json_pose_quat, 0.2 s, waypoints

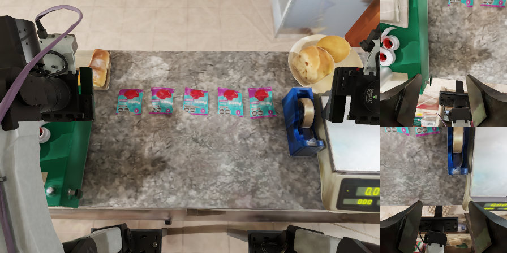R 280 -277 326, 49 0 -87, -2 -100 -2, 66. L 282 293 322, 49 10 -86, 3 -100 -9, 65. Camera 60 40 800, 36 1 -93, 1 -100 -1
{"right": {"position": [0.280, -0.277, 0.326], "rotation": [0.006, -0.967, 0.014, -0.253], "gripper": 0.066}, "left": {"position": [0.282, 0.293, 0.322], "rotation": [0.049, -0.966, -0.005, -0.255], "gripper": 0.065}}

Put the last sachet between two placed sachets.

{"right": {"rotation": [0.006, -0.967, 0.014, -0.254]}, "left": {"position": [0.275, 0.281, 0.330], "rotation": [0.015, -0.965, -0.001, -0.264], "gripper": 0.066}}
